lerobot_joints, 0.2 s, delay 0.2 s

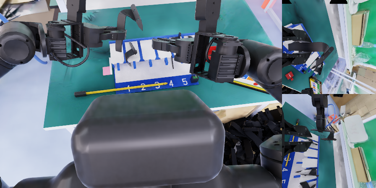R joints -36 -55 20 -142 -126 35 -63, 444 -81 328, 71 48 -51, 36 -88 -32, 15. L joints -73 57 -61 -116 108 40 27, 539 42 293, 61 -59 -53, -60 -78 18, 32. Camera 5 4 775, 50 -4 -87, -7 -100 0
{"right_j1.pos": -35.6, "right_j2.pos": -54.9, "right_j3.pos": 20.3, "right_j4.pos": -142.1, "right_j5.pos": -125.5, "right_j6.pos": 34.7, "right_j7.pos": -63.1, "right_grip.pos": 14, "left_j1.pos": -72.6, "left_j2.pos": 56.8, "left_j3.pos": -60.8, "left_j4.pos": -116.2, "left_j5.pos": 107.5, "left_j6.pos": 40.4, "left_j7.pos": 27.1, "left_grip.pos": 30}

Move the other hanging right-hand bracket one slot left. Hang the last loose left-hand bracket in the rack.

{"right_j1.pos": -38.3, "right_j2.pos": -59.1, "right_j3.pos": 11.3, "right_j4.pos": -134.2, "right_j5.pos": -140.0, "right_j6.pos": 38.1, "right_j7.pos": -57.3, "right_grip.pos": 15, "left_j1.pos": -66.1, "left_j2.pos": 57.8, "left_j3.pos": -56.9, "left_j4.pos": -120.3, "left_j5.pos": 101.4, "left_j6.pos": 35.4, "left_j7.pos": 19.4, "left_grip.pos": 0}
